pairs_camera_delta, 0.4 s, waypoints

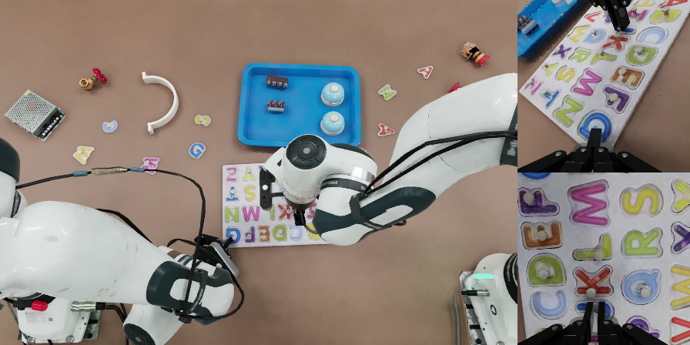R 98 92 1051, 3 36 93, -2 -93 36, 8. L -78 175 1028, 39 -33 86, 57 82 6, 0. Camera 1043, -3 -35 -93

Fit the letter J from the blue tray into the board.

R: position x=+6 y=-2 z=-6 rotation rx=+0.2 ry=+0.1 rz=-0.2 grip=-8 | L: position x=-5 y=+7 z=+12 rotation rx=-0.3 ry=-1.2 rz=+0.4 grip=-1
